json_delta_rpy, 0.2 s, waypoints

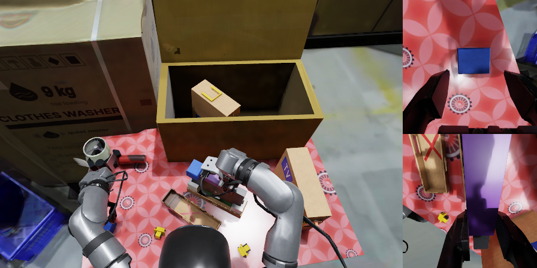R 294 -82 156, 0 -1 -100, 87 -50 0, 31. L 217 332 66, -33 8 -94, 25 97 -1, 70. Camera 3 0 899, 55 1 -83, 0 -100 0

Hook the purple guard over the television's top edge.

{"right": {"position": {"x": 0.0, "y": 0.3, "z": -0.2}, "rotation": {"roll": 0.1, "pitch": 0.0, "yaw": 0.0}, "grip": 0.61}, "left": {"position": {"x": -0.9, "y": 0.0, "z": 0.3}, "rotation": {"roll": 0.1, "pitch": -0.4, "yaw": 0.6}, "grip": 0.89}}
